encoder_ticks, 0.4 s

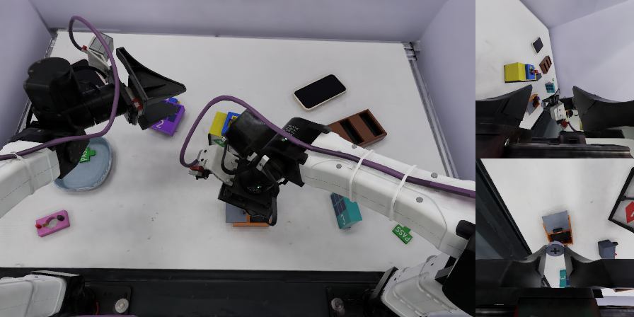R joints 49 97 73 -52 -12 -25, 195 -43 89, -1 32 -95, 97 -23 -9, 39. L joints -7 82 45 24 47 -63, 355 118 226, 58 -80 -16, -17 -31 93, 95. Camera -2 8 698, 44 -3 -90, 0 -100 3
2610,3149,2874,1451,1910,1767,39,1973,2980,2561,2320,2578,1336,95

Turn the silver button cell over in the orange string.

2495,3051,2829,1701,1710,2180,0,1975,2989,2589,2255,2622,1465,93
